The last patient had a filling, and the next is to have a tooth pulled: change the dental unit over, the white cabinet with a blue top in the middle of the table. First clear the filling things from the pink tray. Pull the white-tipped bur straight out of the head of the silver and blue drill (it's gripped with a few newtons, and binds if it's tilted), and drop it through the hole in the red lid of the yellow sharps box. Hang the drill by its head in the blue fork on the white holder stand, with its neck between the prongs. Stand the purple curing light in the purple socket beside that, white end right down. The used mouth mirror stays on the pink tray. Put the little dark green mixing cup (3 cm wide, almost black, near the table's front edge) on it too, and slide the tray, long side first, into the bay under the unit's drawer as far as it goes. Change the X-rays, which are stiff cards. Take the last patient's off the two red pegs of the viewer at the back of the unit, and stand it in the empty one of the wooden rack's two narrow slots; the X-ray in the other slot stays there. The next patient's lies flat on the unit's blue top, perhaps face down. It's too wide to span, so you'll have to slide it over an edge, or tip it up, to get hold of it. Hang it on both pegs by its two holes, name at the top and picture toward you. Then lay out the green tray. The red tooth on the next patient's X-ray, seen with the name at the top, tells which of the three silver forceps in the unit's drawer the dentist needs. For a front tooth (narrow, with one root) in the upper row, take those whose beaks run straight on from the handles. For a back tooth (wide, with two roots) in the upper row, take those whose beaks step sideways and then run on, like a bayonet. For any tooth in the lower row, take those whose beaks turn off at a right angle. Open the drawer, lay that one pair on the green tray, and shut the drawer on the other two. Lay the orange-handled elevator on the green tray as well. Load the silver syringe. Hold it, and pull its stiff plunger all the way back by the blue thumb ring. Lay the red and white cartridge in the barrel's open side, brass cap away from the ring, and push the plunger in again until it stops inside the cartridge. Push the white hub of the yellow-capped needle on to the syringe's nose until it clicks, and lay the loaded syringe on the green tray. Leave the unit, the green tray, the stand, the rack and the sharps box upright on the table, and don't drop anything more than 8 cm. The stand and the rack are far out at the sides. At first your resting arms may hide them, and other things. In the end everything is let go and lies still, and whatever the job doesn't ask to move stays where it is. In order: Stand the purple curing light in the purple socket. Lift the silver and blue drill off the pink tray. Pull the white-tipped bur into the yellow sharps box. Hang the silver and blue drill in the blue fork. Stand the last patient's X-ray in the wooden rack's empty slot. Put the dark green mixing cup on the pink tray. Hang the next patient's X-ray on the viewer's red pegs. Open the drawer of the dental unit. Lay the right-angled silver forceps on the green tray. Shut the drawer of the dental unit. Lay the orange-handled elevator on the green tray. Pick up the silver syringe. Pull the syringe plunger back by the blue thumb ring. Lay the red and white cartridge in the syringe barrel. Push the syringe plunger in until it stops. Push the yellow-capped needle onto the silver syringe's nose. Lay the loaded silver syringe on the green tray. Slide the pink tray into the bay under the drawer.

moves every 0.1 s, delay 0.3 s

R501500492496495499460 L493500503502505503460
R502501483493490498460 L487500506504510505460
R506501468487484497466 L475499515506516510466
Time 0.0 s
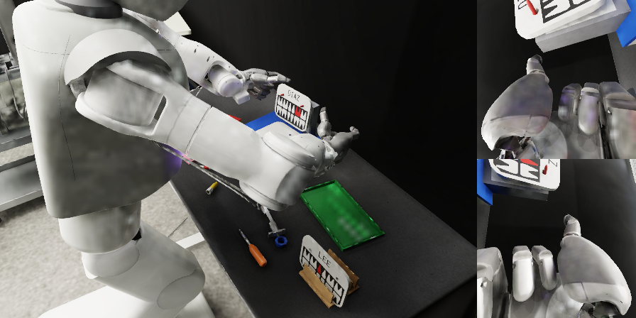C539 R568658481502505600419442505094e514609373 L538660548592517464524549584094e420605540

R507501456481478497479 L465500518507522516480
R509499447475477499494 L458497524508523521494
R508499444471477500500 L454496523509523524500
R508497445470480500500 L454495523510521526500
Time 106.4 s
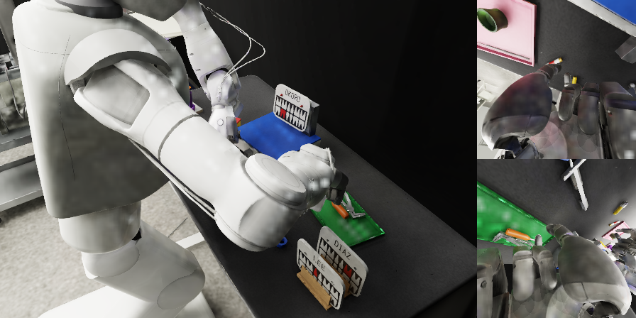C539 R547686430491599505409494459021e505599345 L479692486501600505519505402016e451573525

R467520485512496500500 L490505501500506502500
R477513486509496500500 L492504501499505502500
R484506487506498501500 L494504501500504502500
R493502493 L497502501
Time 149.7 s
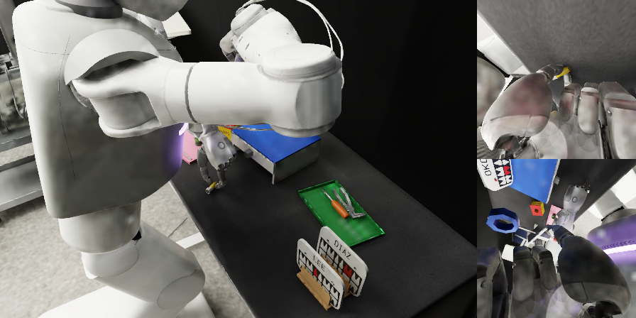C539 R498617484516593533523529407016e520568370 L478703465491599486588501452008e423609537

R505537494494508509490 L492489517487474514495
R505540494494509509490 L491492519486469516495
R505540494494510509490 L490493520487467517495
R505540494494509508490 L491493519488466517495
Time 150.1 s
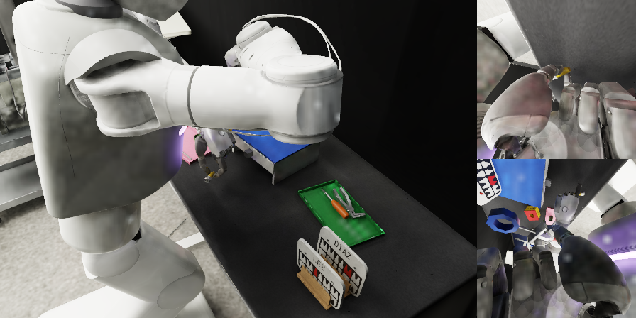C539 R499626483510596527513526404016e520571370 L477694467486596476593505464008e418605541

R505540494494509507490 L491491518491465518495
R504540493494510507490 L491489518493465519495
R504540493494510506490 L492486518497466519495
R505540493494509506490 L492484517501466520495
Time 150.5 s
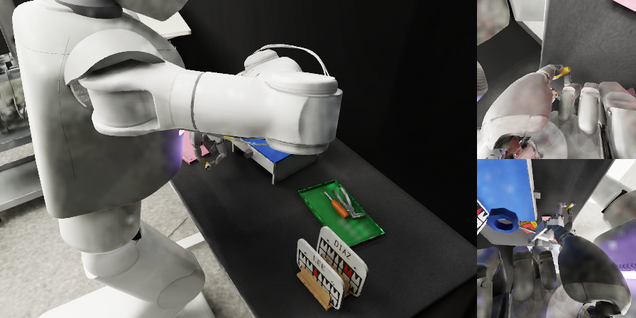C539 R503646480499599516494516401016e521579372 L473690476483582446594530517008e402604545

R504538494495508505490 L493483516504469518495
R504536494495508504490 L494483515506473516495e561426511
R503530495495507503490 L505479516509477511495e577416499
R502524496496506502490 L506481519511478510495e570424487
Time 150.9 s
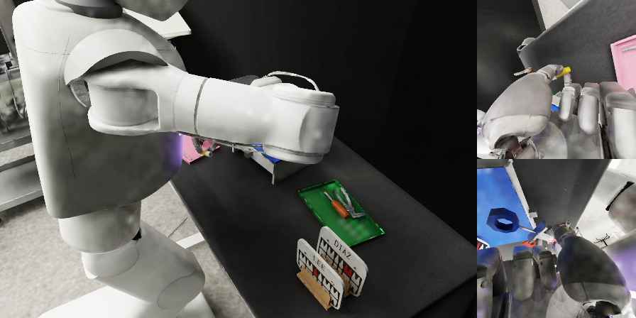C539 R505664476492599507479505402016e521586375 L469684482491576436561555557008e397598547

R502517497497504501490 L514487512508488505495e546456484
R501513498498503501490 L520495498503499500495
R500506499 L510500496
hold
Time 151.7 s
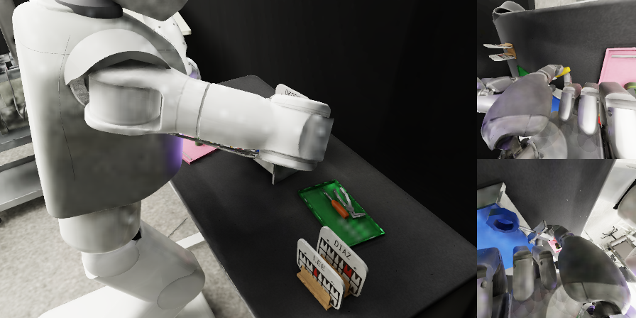C539 R507678474488599500467496406016e521592378 L474677486498582443530556578008e424571545

L509506512
L513508516
L515509519e514492492
L511508515e517488490
L510504510
L505502504
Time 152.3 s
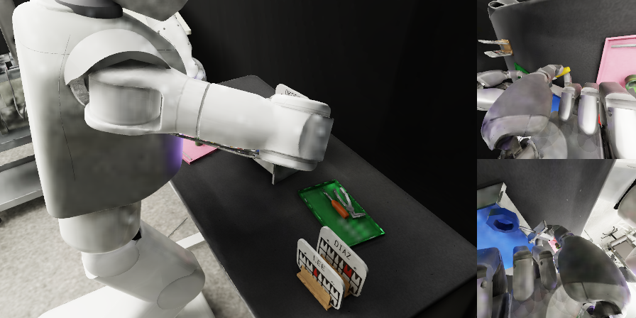C539 R507678474488599500467496406016e521592378 L478680492497582442529556578008e425572544

L501500500e504497497
Le503497498
hold
hold
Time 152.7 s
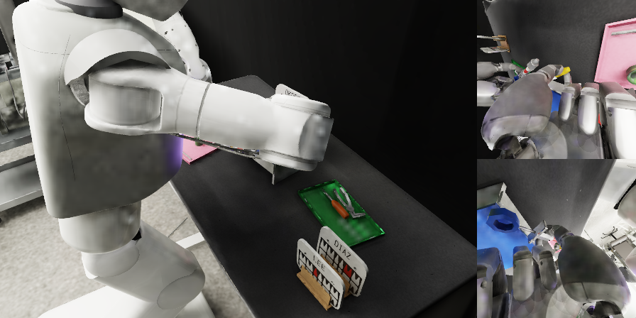C539 R507678474488599500467496406016e521592378 L481682496497582443529556578008e429569542

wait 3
L494497493500500499495
L488494486499500498495
L485492482499500497495
L483491478499501496495e509488493
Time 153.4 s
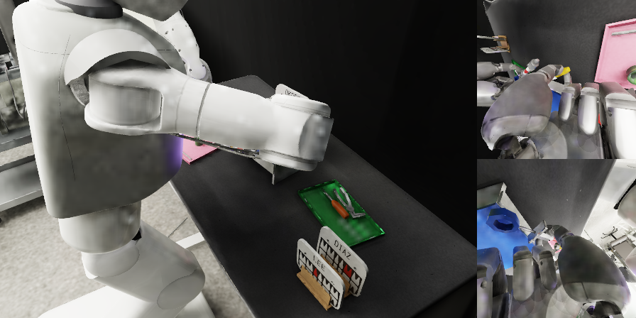C539 R507678474488599500467496406016e521592378 L480682495498582442529556578008e430568542

L492494484e515488489
L504496490
L503498494
L500500499
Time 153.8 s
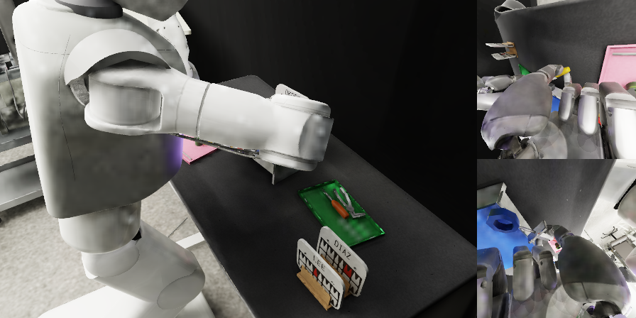C539 R507678474488599500467496406016e521592378 L474679488501581441532556577008e430566541

hold
hold
hold
L501500499
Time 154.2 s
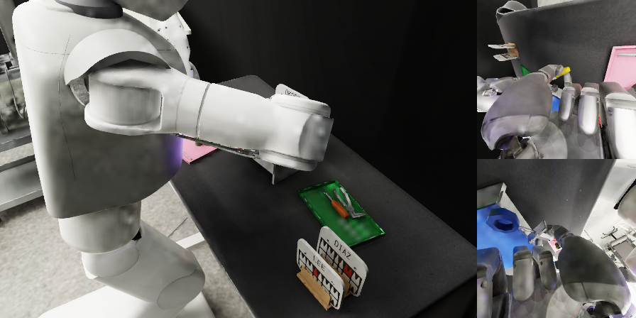C539 R507678474488599500467496406016e521592378 L475678485501581441533555577008e433565539

L503500499
L503500499
L502500499e508495493
L502500499e509493492
L504500499
L503500499
L502500499
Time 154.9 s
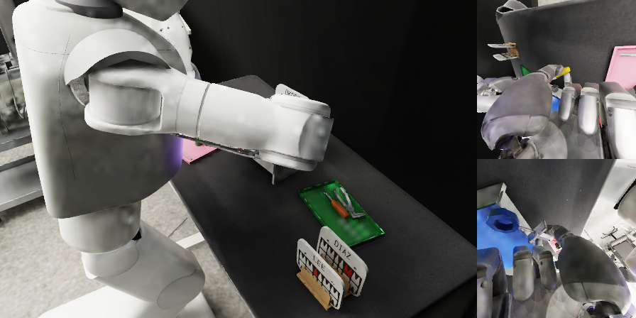C539 R507678474488599500467496406016e521592378 L476678484501581441532556577008e435564538

L503500499
L503499498e506495494
L502500498e507495493
L504500498
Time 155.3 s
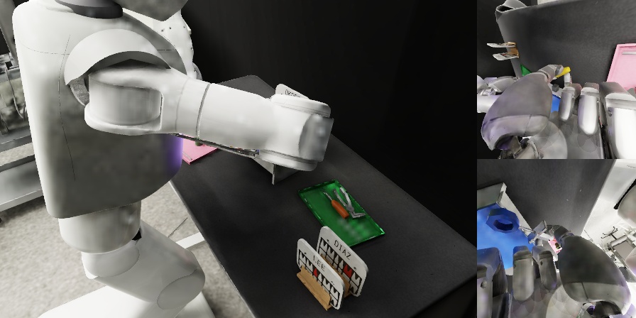C539 R507678474488599500467496406016e521592378 L477678484501581441532555577008e436563537

L503499499
L502499499
L503500498
L503500498
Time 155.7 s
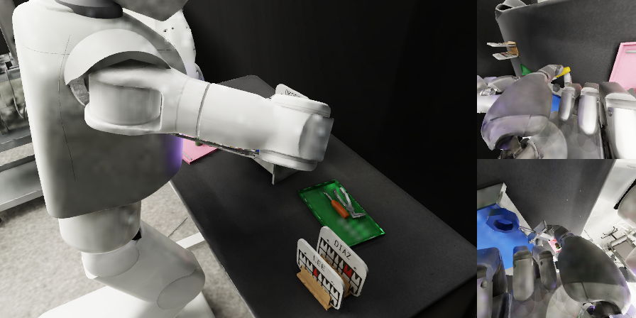C539 R507678474488599500467496406016e521592378 L478678484501581441532555577008e438562535

L502500499
L502499499
L502499498e505496495
L502500498e505496495
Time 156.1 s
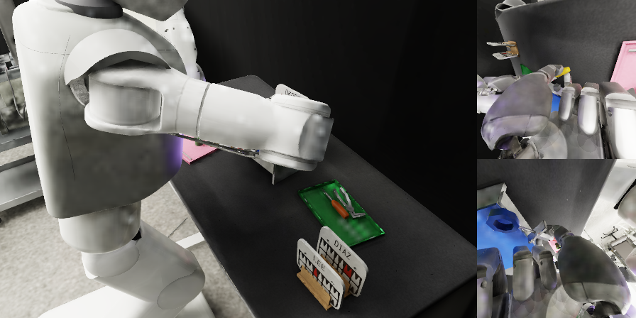C539 R507678474488599500467496406016e521592378 L479678484501581441532555577008e439562534

L503499498
L500500500500500500495
hold
hold
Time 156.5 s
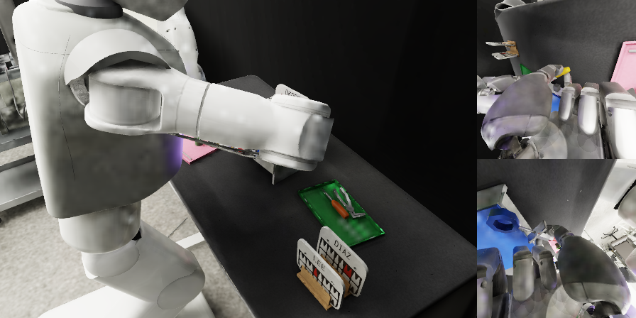C539 R507678474488599500467496406016e521592378 L479678483500581442532555577008e440562533

hold
L501499499500500500519
L501499499500500500519
L501500500500500500511
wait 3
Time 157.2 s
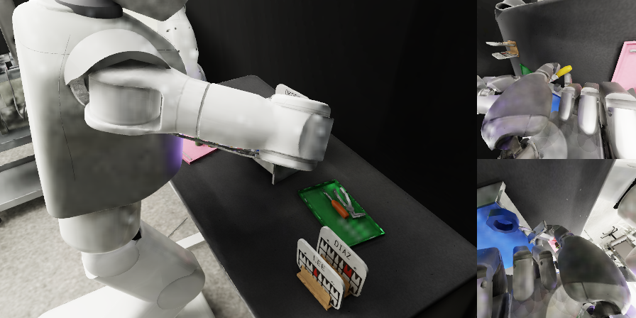C539 R507678474487599501467497406016e521592378 L480678483501581442532555577021e440561533

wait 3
L500493505
L500486510
L500486511
L500487509
L501493505
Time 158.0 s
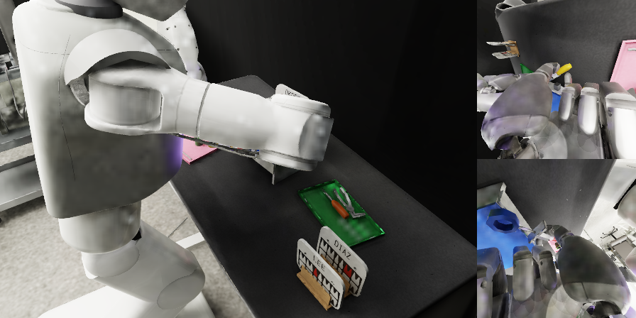C539 R507678474488599501467496406016e521592378 L480676485500581442532555577022e439560533

L501498501
hold
hold
L507496504
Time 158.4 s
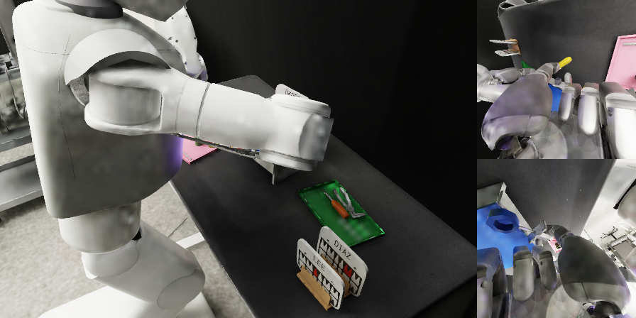C539 R507678474488599501467496406016e521592378 L480672488500581442531555577022e436555534

L513492508
L514491508
L512492507
L506496504
L502499501e503497496
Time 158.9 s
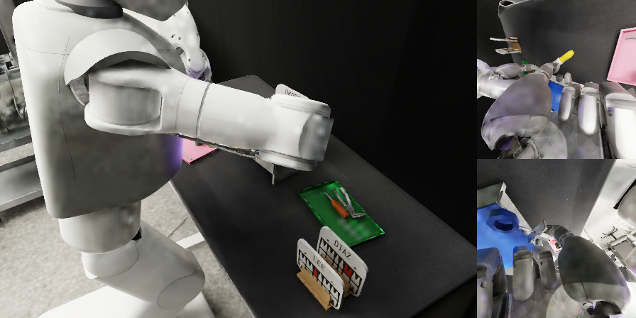C539 R507678474488599501467496406016e521592378 L483670490500581442532555577022e435554534

Le503497496
hold
hold
hold
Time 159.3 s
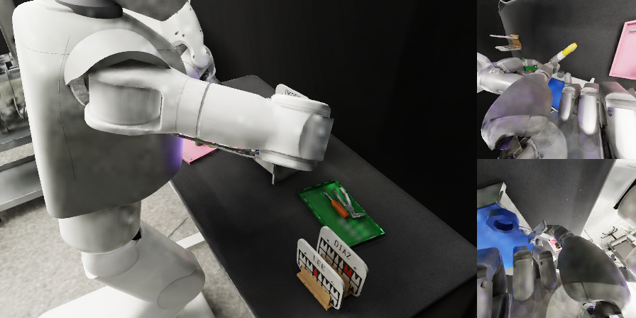C539 R507678474488599501467496406016e521592378 L485668491500581442531555577022e435552533

L493507494
L485513488
L484516486
L487517486
L492515487
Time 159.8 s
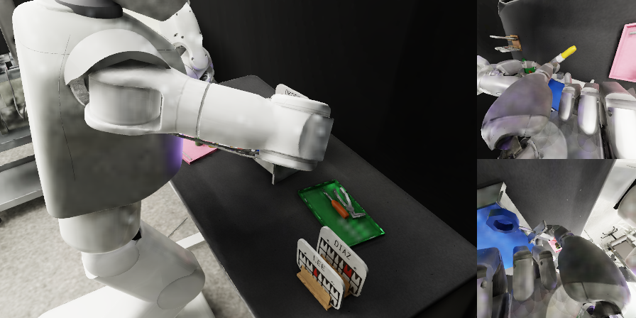C539 R507678474488599501467496406016e521592378 L483670489501581442531555577022e436554533

L498514489
L500508495
L500502499
L500500500500500499477
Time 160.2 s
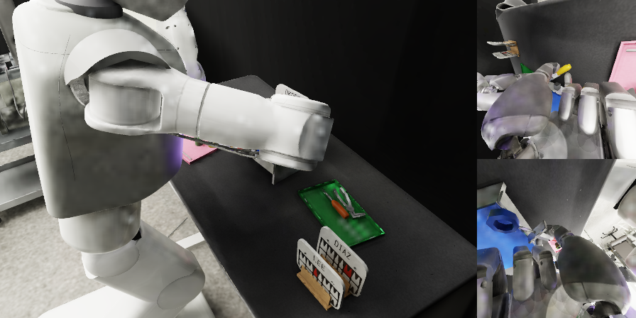C539 R507678474488599501467496406016e521592378 L479677484500581442531555577022e440559533

L500500500500500499477
L500500499500500500495
L500500499500500500495
L500500500500500500495
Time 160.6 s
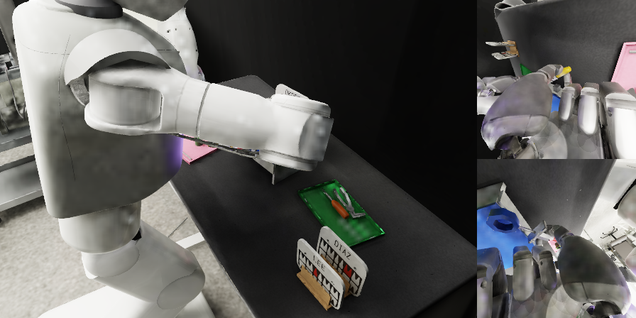C539 R507678474488599501467496406016e521592378 L479678483501581442532555577009e441561532

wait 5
L501500499
hold
L501500499
L502500499
L502499499
L502499499
L502500499
L502500499
L502499499
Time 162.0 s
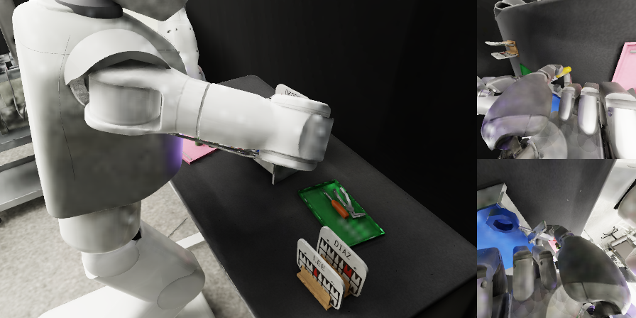C539 R507678474488599500467496406016e521592378 L480678483501581442531555577009e441561532

L502499499
L503500499
L503500498
L503499498
L503499499
R498500501 L503499499
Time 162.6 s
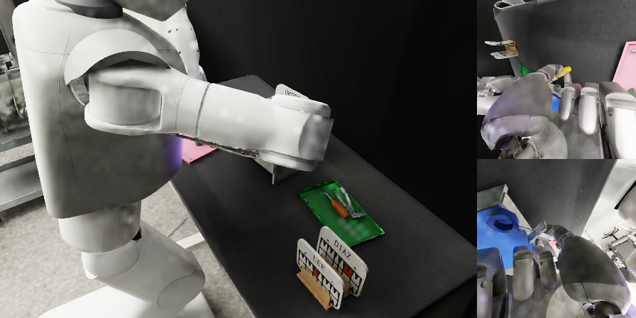C539 R507678474488599500467496406016e521592378 L480678483501581442531555577009e442561532

R498500501 L503499498
R498499501 L503499498
R497499501 L503499498
R497499501 L503499499
R497499501 L500500500500500500495
R497499501
R497499501
R497500501
R498500501
R498499501 L502499500
R497499501 L503499501
R497499501 L503499501
R498499501 L504499501
R498500501 L504499501
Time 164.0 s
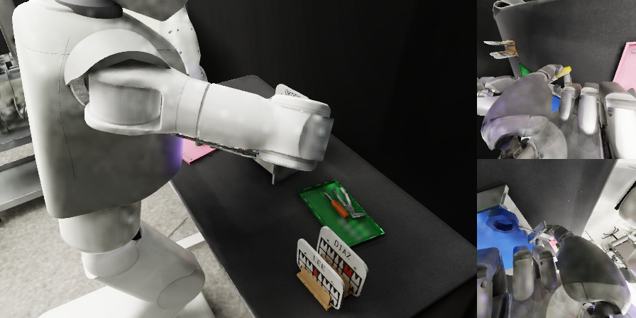C539 R508678474488599500466496406015e521592378 L480679483500581442530555578009e442562531

R497500500 L504499500
R496499500 L504499500
R496499500 L504499500
R496500500 L504499499
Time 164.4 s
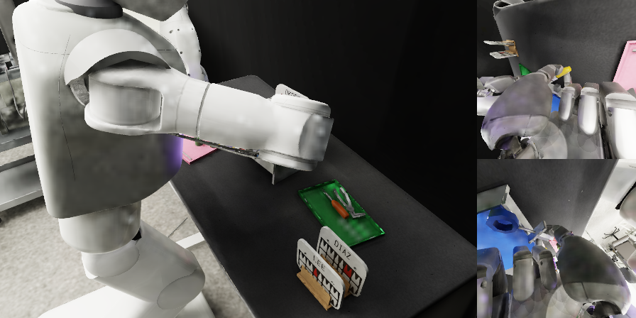C539 R508678474489599500466497406015e521592378 L481679483500581442530556577009e442561531

R496500501 L504499499
R496499501 L504499500
R496499501 L504499500e503497496
R496500500 L504499500e503497496
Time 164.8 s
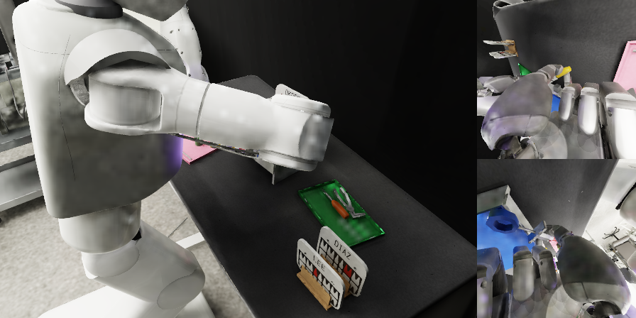C539 R508678474489599500466497406015e521592378 L481679483499581442530556577009e442561531

R495500500 L504499500
R495499501 L504499500
R495499501 L504498500
R495499501 L500500500500500500495
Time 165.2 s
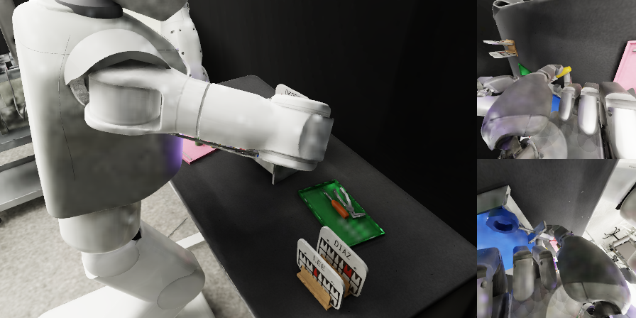C539 R508678474489599500466497406015e521592378 L481679483499581442530556578009e443561530

R495500501
R496500500
R496499500 L502499500
R496499500 L502499500
R496500501 L500499501
R496500501 L498499501
R497499500 L497499502
R498500500 L497499502
L499499502
hold
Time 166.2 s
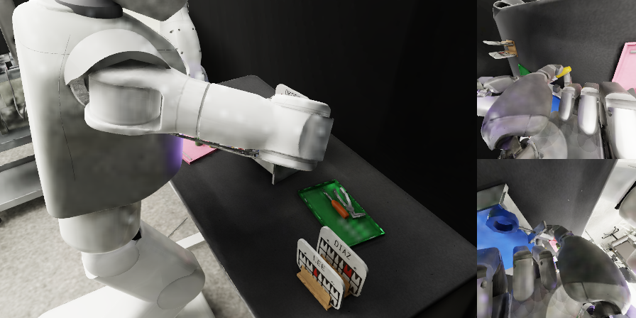C539 R507678474488599501467497406015e521592378 L480679483499581442530556577009e443561530

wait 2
L500501501
L499501500
L498501500
L497501500
L498501500
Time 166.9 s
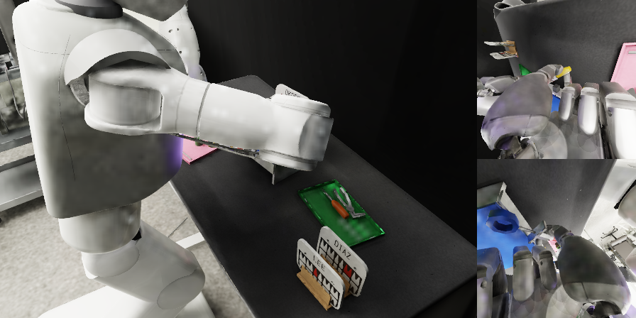C539 R507678474488599501467497406015e521592378 L479678483500581442530556577009e442560531

hold
hold
hold
L494500503
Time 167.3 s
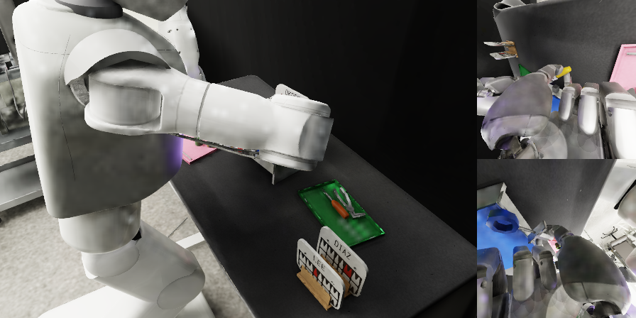C539 R507678474488599500467496406015e521592378 L479679483500581442530556577009e442560531

L487501505
L492500503
hold
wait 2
L502500499
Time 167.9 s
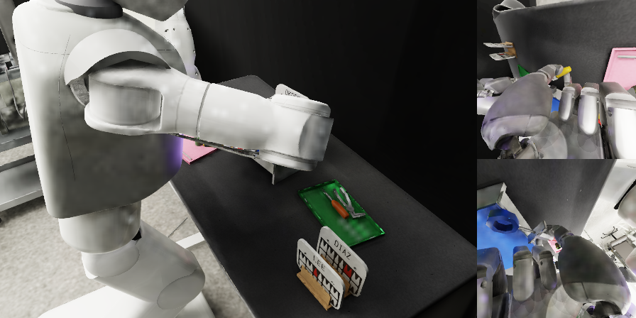C539 R507678474488599500467496406015e521592378 L475679485500581442530556578009e441560532

L503500498
L502500498
L501500499
L502500499
L503500499
